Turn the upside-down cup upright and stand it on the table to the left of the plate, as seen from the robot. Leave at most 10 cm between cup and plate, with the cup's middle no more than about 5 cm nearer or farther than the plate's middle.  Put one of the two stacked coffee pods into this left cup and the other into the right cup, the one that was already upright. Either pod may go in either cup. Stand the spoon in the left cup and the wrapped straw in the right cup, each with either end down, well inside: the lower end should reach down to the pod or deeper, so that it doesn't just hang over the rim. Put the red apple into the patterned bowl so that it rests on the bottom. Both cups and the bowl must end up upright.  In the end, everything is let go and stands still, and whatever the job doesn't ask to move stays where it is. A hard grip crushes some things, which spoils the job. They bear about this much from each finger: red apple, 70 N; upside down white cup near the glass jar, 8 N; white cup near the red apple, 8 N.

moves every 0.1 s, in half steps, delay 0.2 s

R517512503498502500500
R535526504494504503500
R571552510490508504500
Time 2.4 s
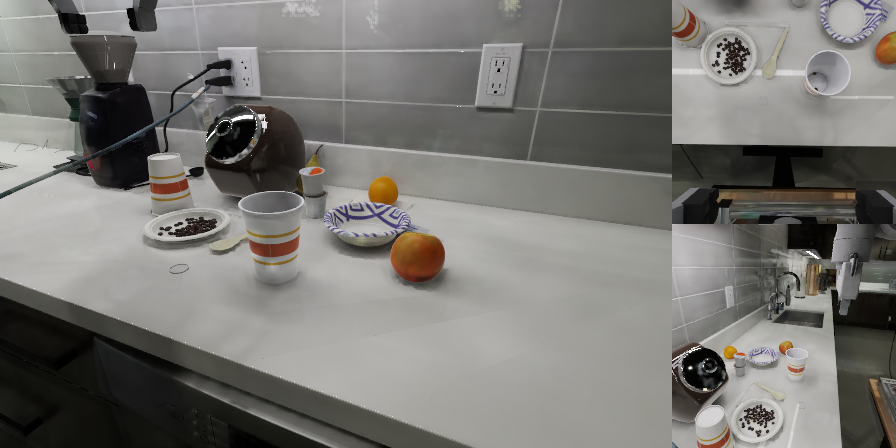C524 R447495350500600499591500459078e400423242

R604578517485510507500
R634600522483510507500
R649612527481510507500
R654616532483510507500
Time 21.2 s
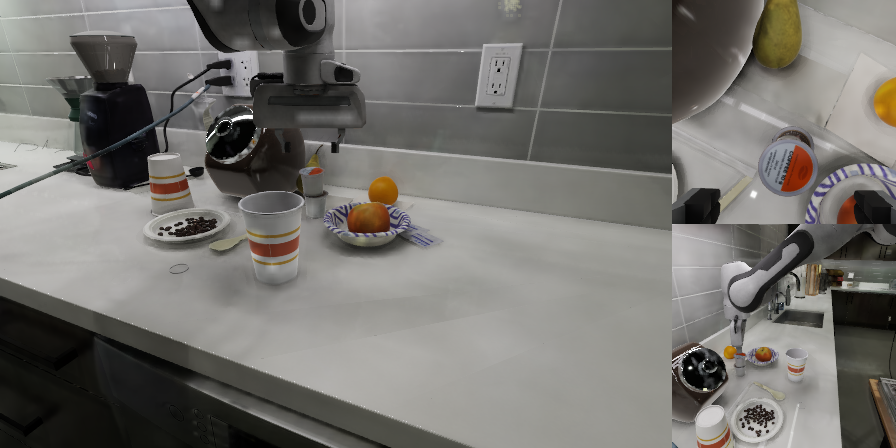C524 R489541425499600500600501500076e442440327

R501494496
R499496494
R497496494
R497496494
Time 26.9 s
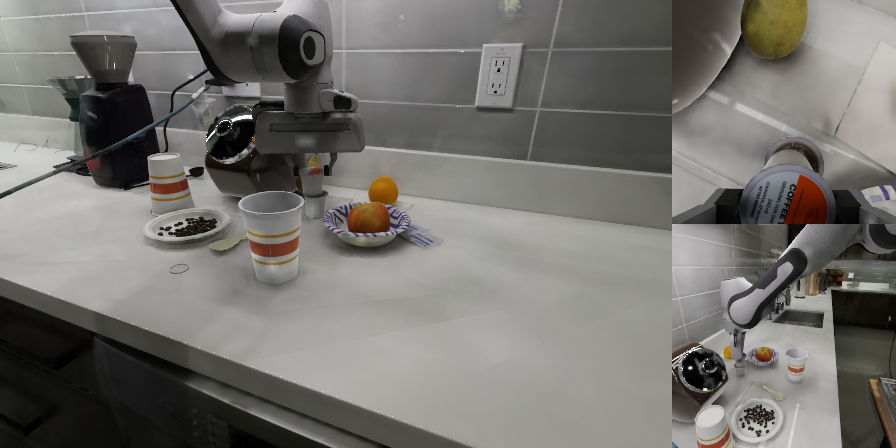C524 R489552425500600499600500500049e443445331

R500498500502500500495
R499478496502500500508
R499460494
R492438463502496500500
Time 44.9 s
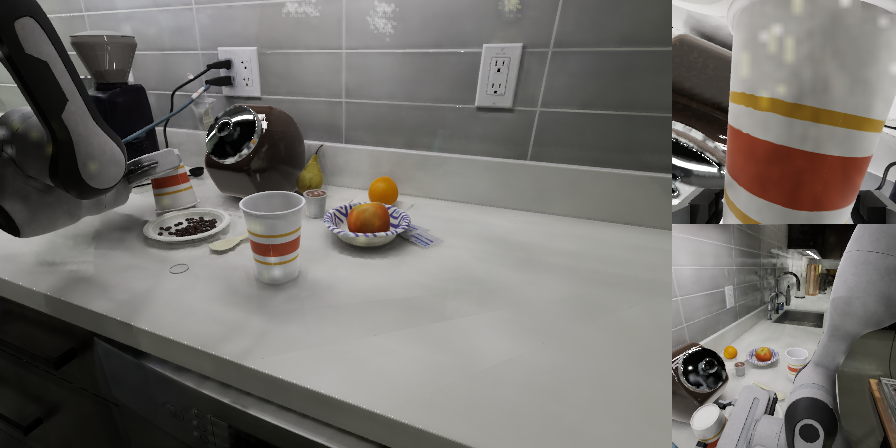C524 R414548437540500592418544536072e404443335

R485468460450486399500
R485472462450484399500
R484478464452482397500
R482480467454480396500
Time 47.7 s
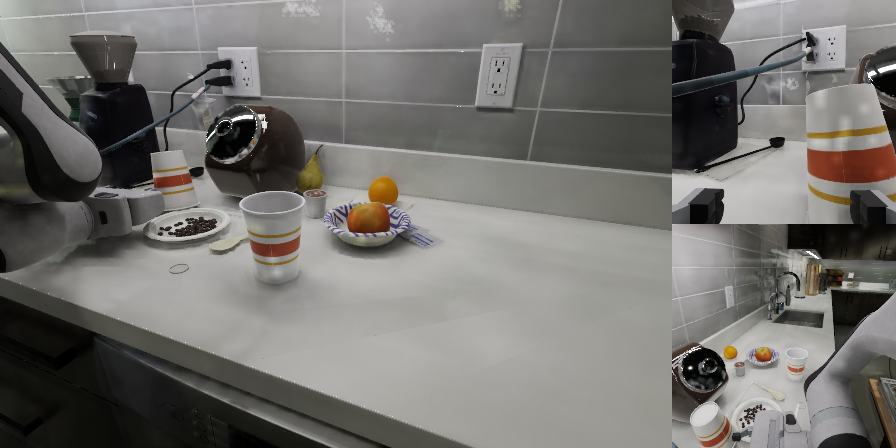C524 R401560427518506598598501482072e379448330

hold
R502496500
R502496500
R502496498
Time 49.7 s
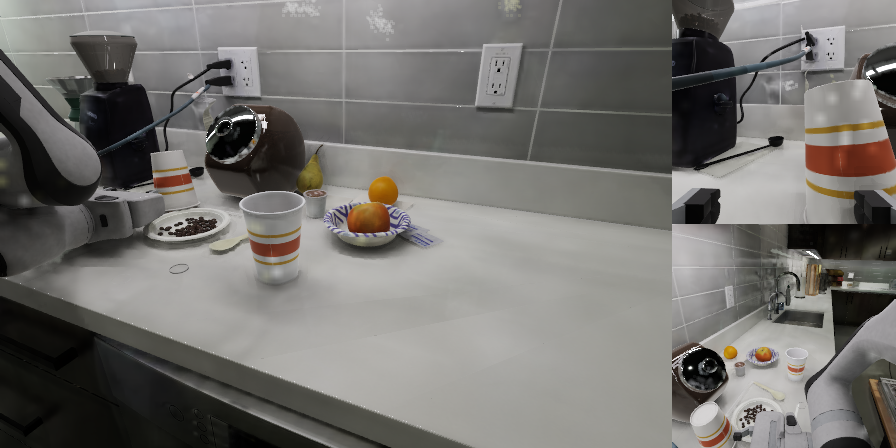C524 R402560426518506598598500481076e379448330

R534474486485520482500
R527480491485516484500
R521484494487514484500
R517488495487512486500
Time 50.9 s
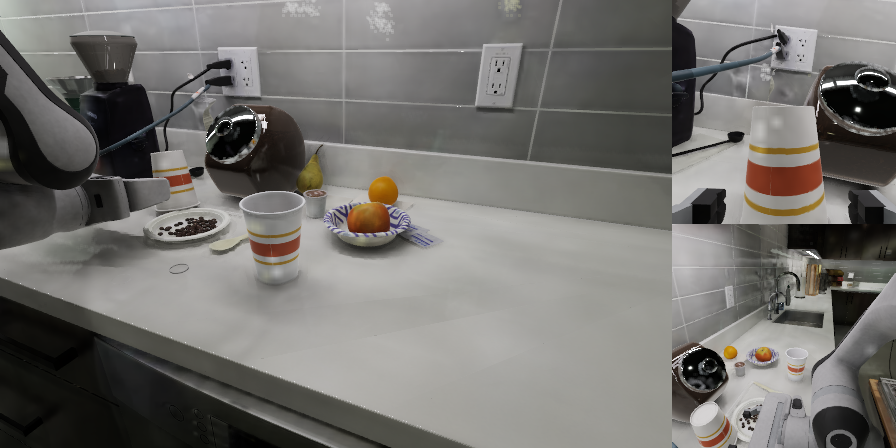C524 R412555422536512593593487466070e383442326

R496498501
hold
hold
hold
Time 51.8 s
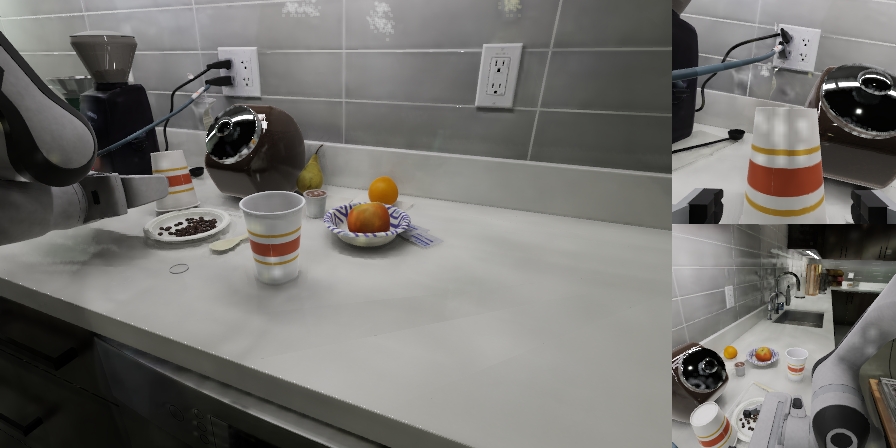C524 R412555422536514592593485466073e383441325

R525510577
R527520576
R527530573
R524536567497494496500
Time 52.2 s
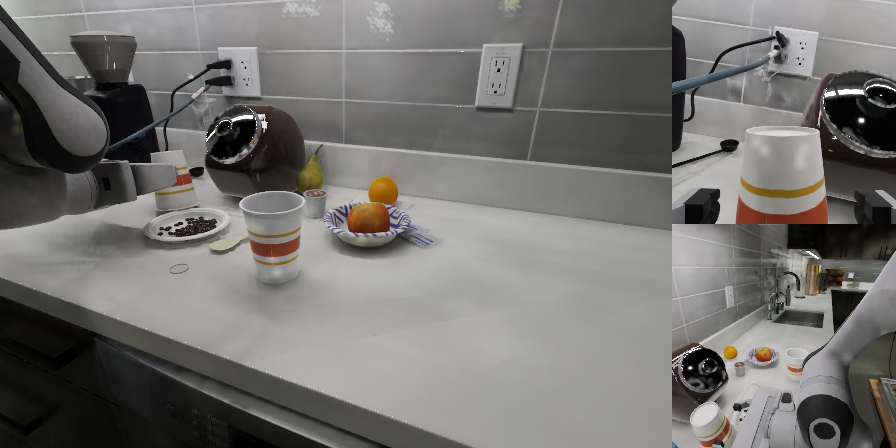C524 R414551430538513592592486464077e384441327

R515538552497492496500
R509534539497492496500
R505530528499490496500
R502528522500490498500
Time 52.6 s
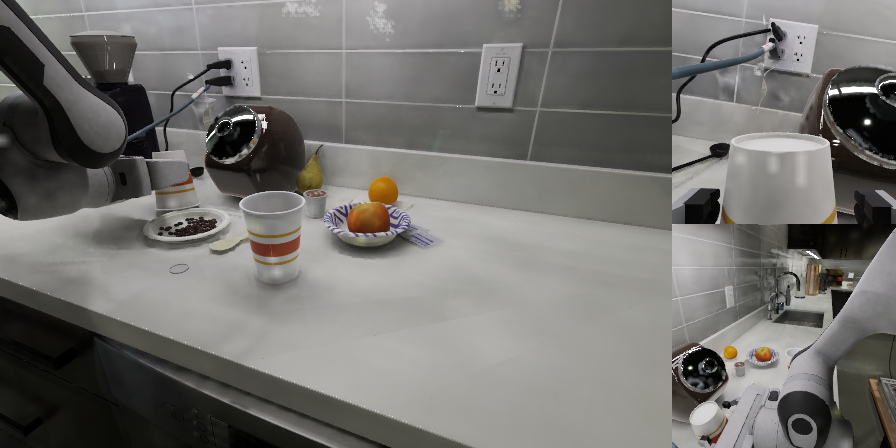C524 R417551436540513591592486462077e385444330

R501526520500492498500
R503524520500492498500
R503522518500494500500
R502520512
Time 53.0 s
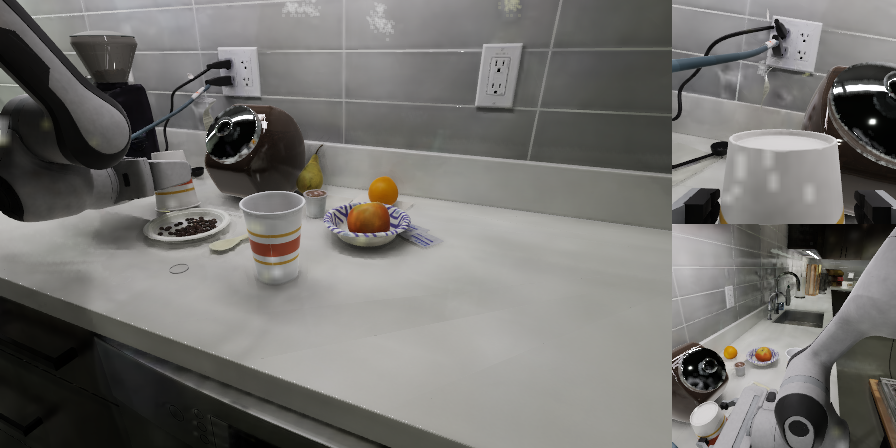C524 R417552437538513591592484464077e385446331

R499512506
R496504503
R496498501
R498494498
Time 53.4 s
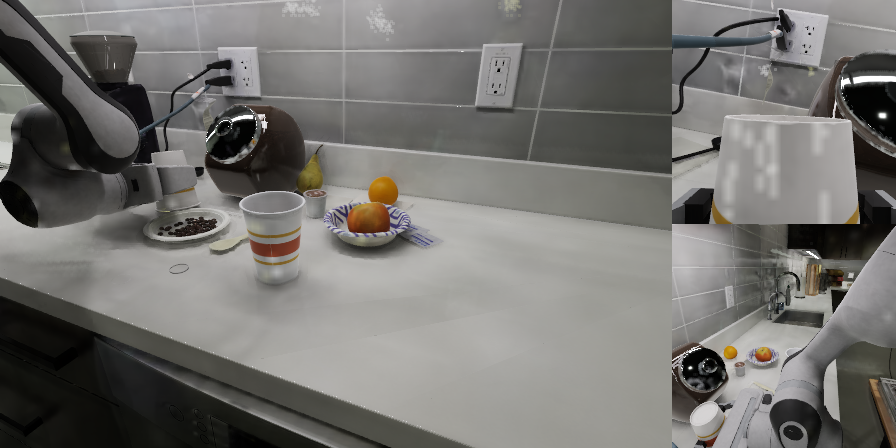C524 R418555439536513592593484466077e384449333

R499494496
R501494496
R501494496
R501492494
R501490494
R501490494
R501490494
R501490494
R501490494
R501490494
R501492492
R503494491
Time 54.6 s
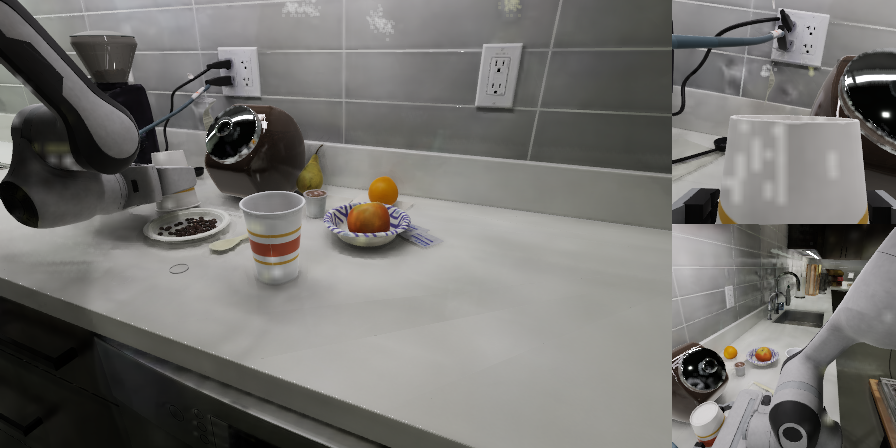C524 R418555440536513592593485466077e384449333

R501496494
R501498496
hold
hold
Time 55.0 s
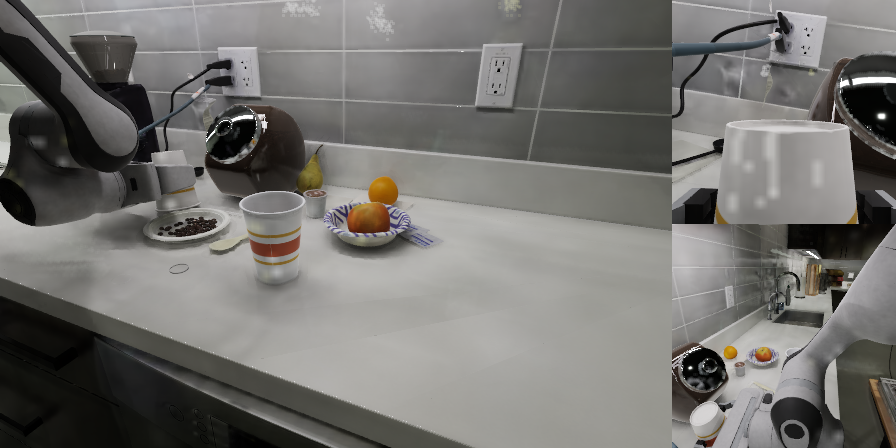C524 R418554439536513592593486466077e385448333

hold
hold
R498500502500498498495
R498500502500498498495
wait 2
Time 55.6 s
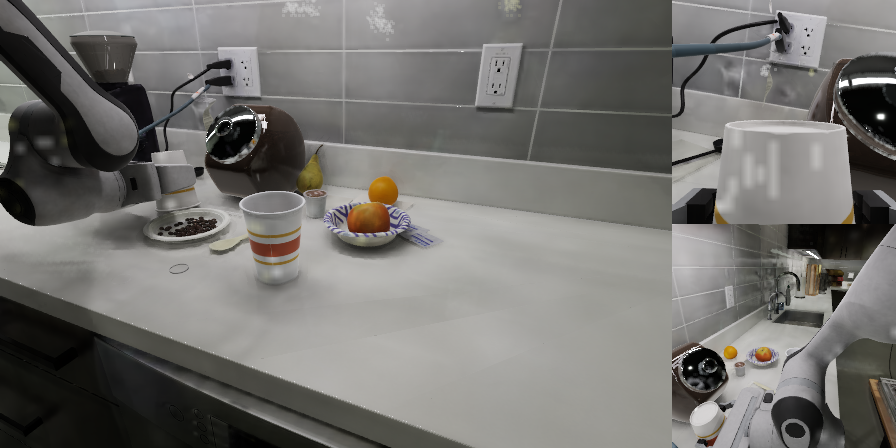C524 R418554439536513592593485466073e385447332

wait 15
R496496503
R493490505502500502500
R489488506508500509500
R485488507515500516500
R483488507520502521500
R480490503521502525500
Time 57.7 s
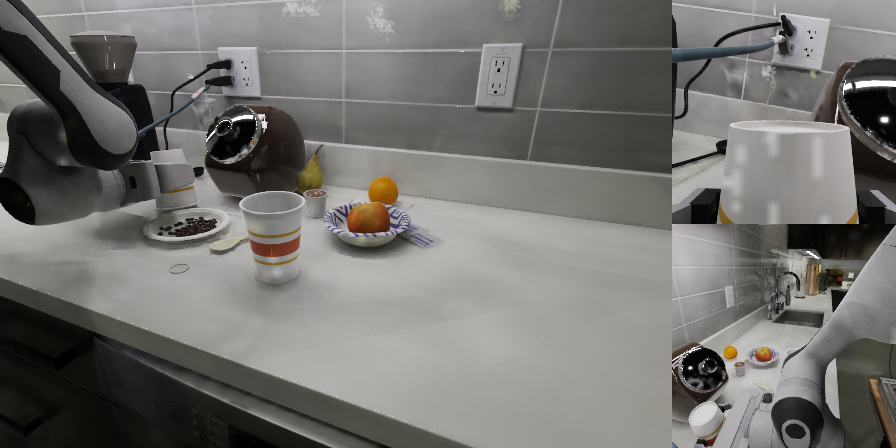C524 R417554439535512593593486467071e385447332

R486496500516502520500
R494500499511502514500
R500502498506502509500
R501502496503504508500
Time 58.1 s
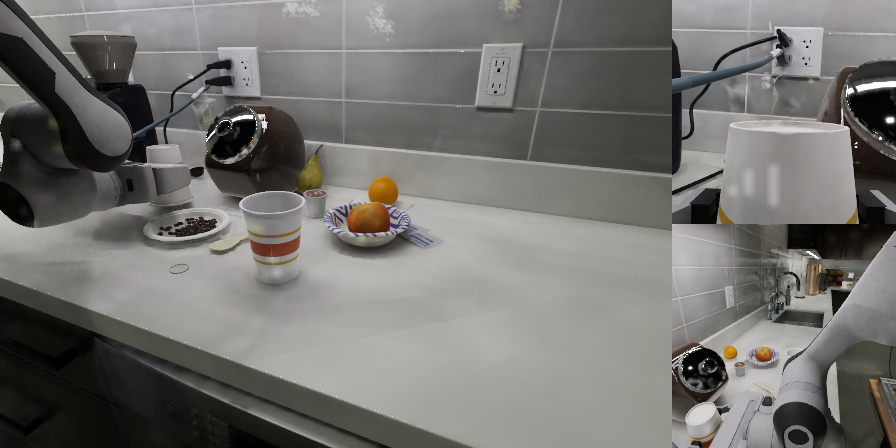C524 R414552440533508594594496467071e384447332

R501504496503502506500
R501504496503502506500
R503504495503502506500
R504504497
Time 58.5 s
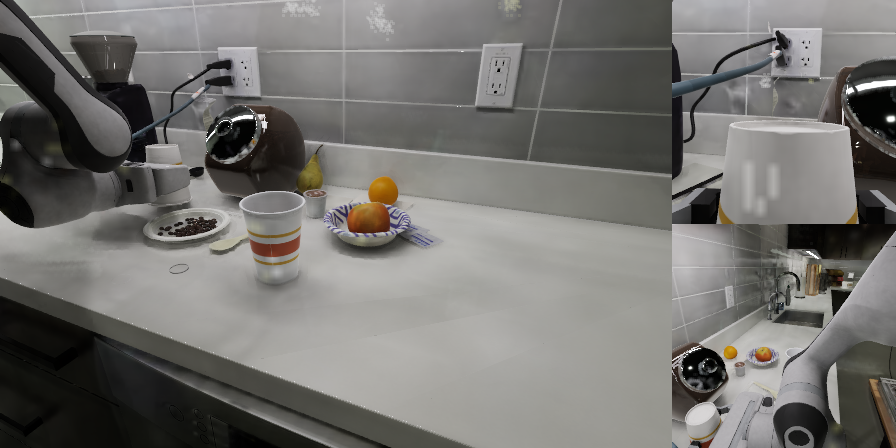C524 R414552440533507594594498467071e384447332

R506502497
R506502499
R504500499
hold
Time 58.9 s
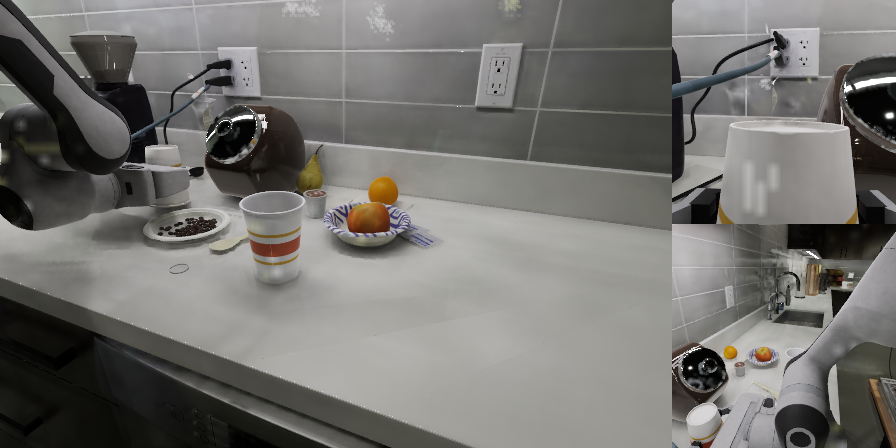C524 R414552440533507594594500467071e384447332

hold
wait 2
R500490490503502508500
R503482479507504515500
R502474467509504531500
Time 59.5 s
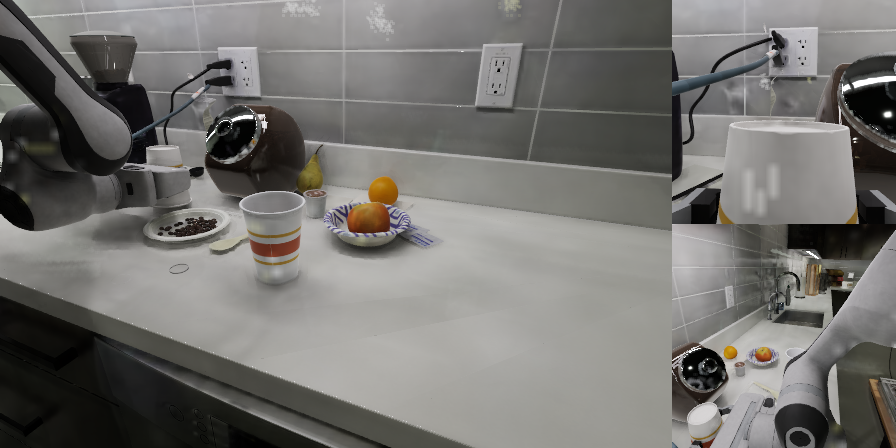C524 R414552440534507594594500466071e385447332

R503466457513504542500
R500456451517506566500
R499450449521506586500
R497448448523506599500
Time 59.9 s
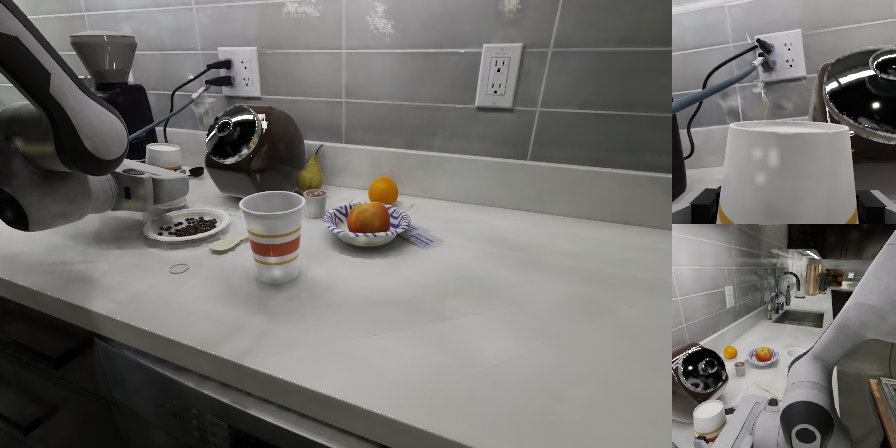C524 R415551437534507594592517465071e386445331

R495446450524506603500
R494452452524506605500
R490458455523506608500
R489468459525506607500
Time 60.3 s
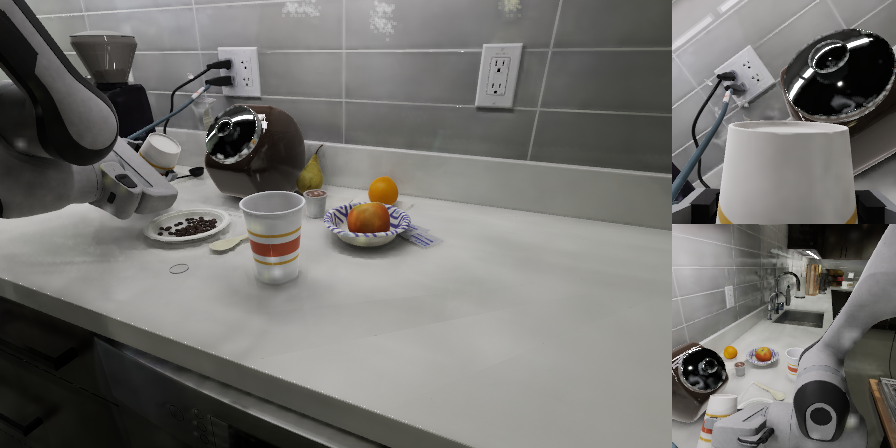C524 R414545431536510593569564466071e392437326

R488478464527506607500
R487490470531504606500
R485502474532504606500
R486510480534504604500
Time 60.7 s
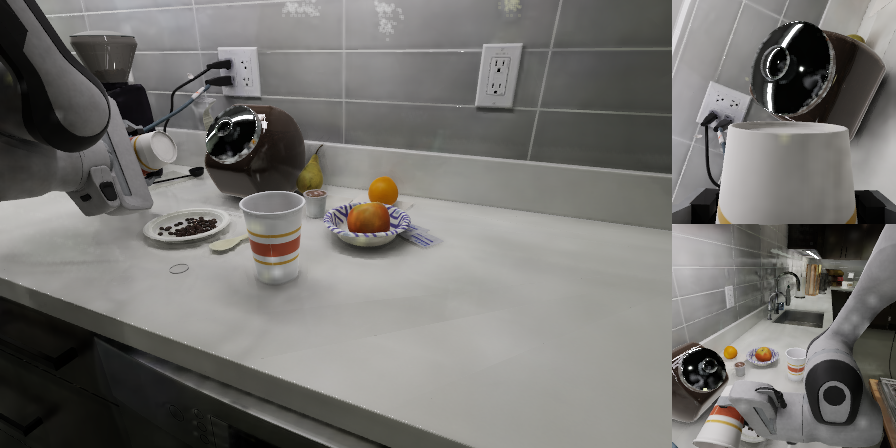C524 R413541426534515593521595477071e398431321

R485514486536504603500
R484520491536502603500
R481524497538500603500
R478532504536500601500
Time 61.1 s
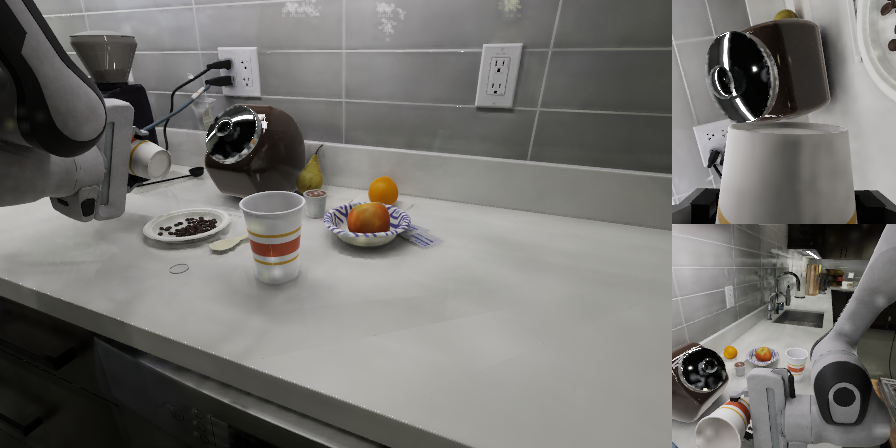C524 R411542423530515594466594497071e400430320

R477542510536498601500
R472552517534496604500
R470560524532496604500
R465568532527494597500
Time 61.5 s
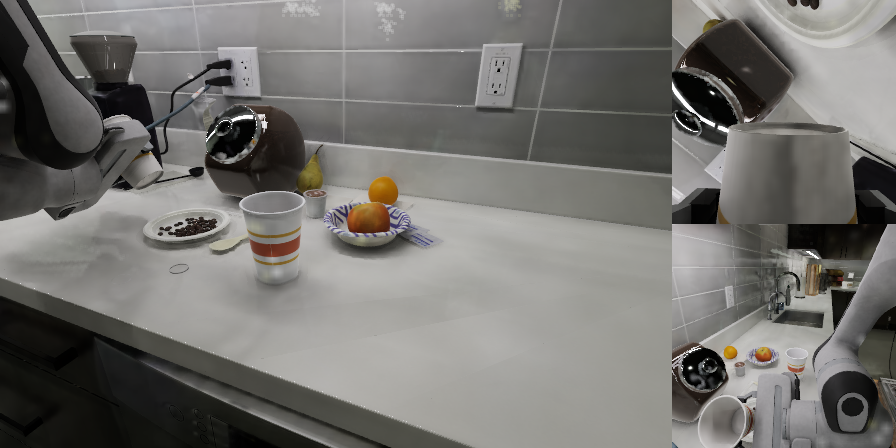C524 R409544422527511596426566513071e401431322

R461574543524492589500
R469576542517492562500e479568565
R478580538509492539500e472568560
R487572529503492518500
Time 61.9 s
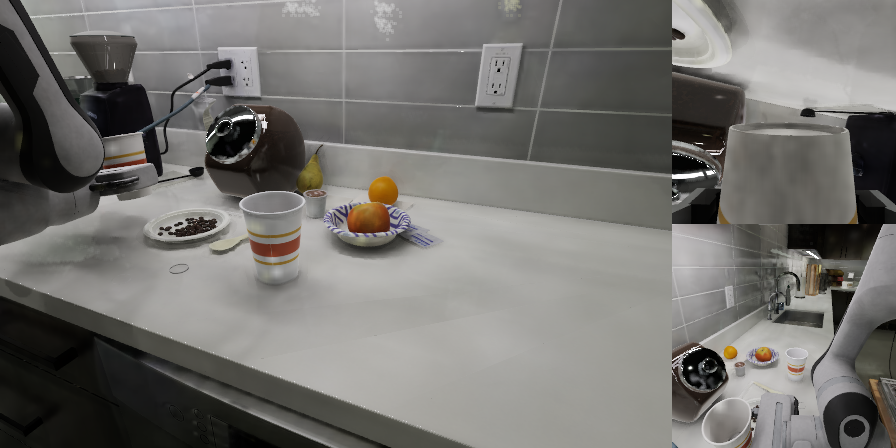C524 R404550423522507597404517521071e401436328

R490562522501492506500
R491544518502492502500
R493528515502492500500
R493518515502492500500
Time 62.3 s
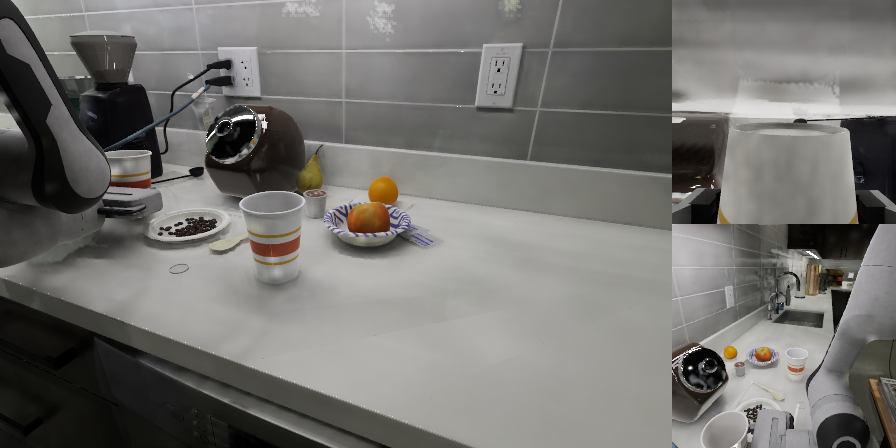C524 R402559426521507597402500521071e399443334

R492514514500492498500
R492514514500492498500
R492514514500492498500
R494514511500492498500
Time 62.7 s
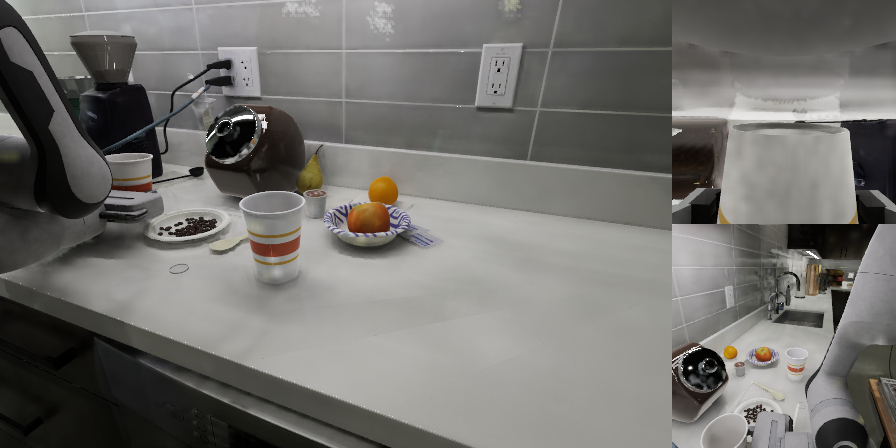C524 R402560426521507598402499521071e399445336

R495514509
R499510504
R500506502
hold
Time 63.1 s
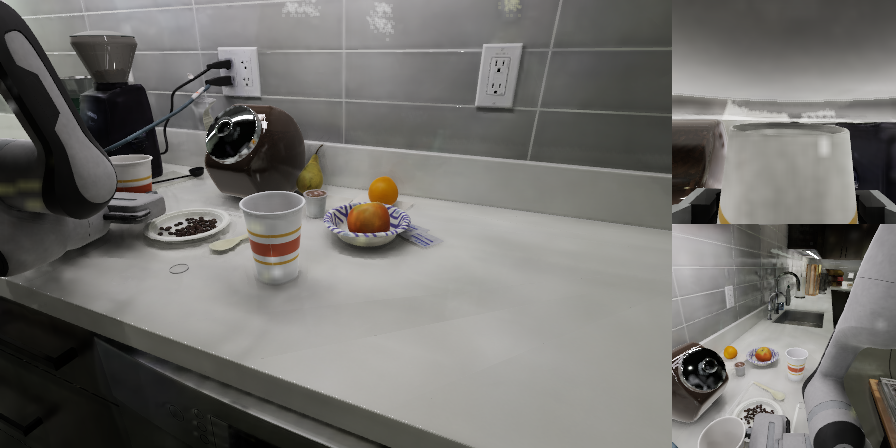C524 R401562428518506598402500518071e397446336

hold
hold
R500498498498502500507
R500498498498502500507
R500498498498502500505
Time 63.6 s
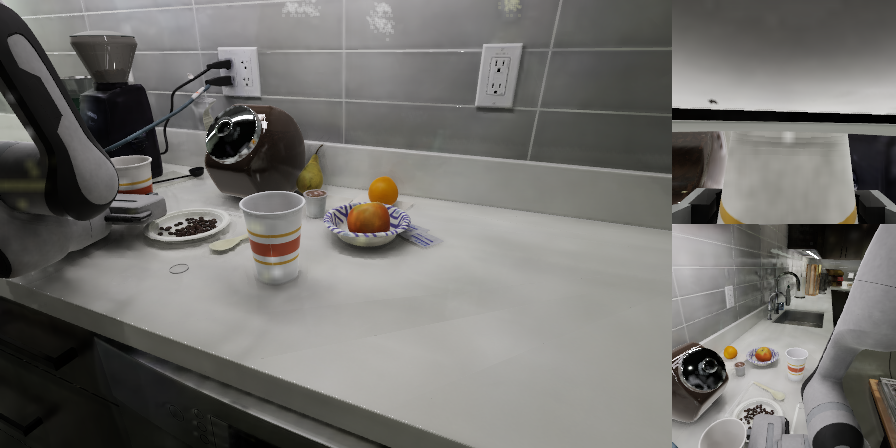C524 R401562428517506598402500517071e397447337

R500496500
R502496500
R502494500
R498494478
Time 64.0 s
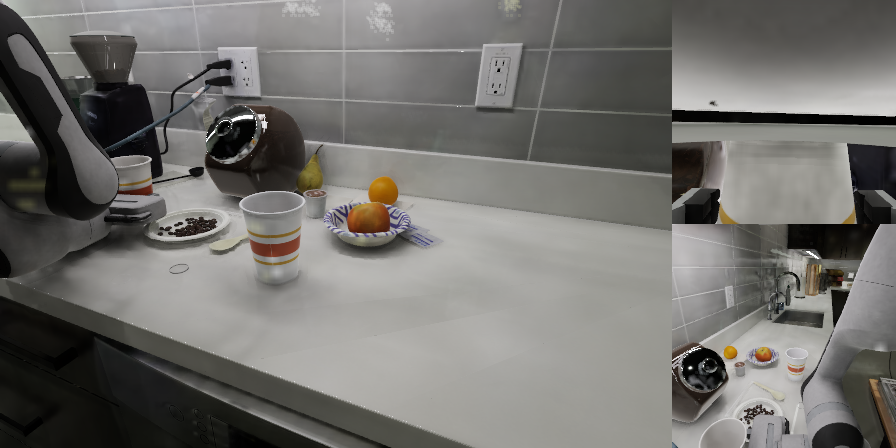C524 R401563428517507598401500517077e397447337

R495492458
R490488417498504502500
R487480378498508502500
R512464358494536521500e492426428
R537448352488562539500e509408409
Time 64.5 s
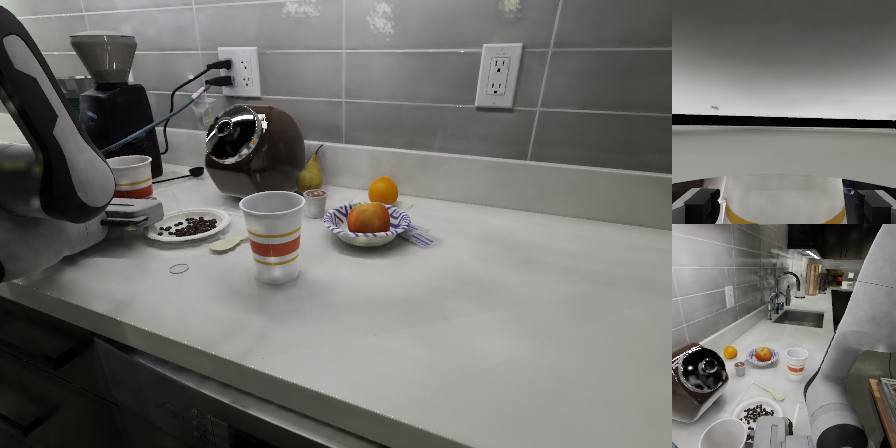C524 R400564424517509598401500517077e397445336

R561436374496580560500
R574432398506586572500
R587436430519590578500
R597446449525596577500
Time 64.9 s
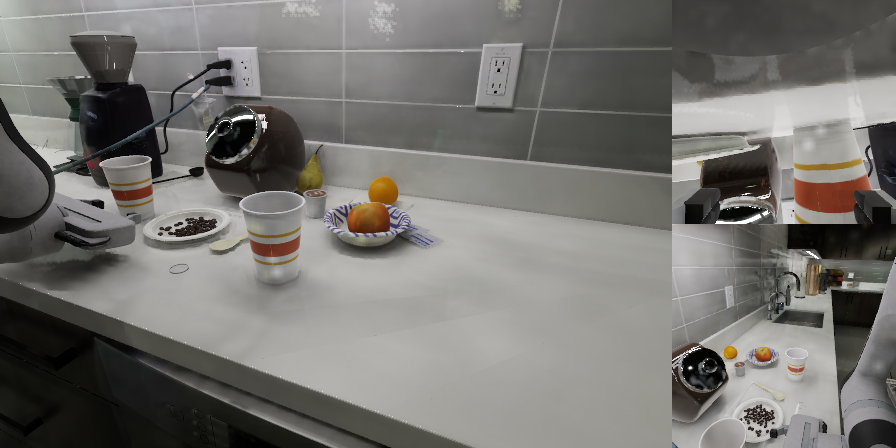C524 R405561406543519588413482546077e396438328

R606458469529602572500
R606468482528606566500
R612476501521610561500
R618482514512612561500
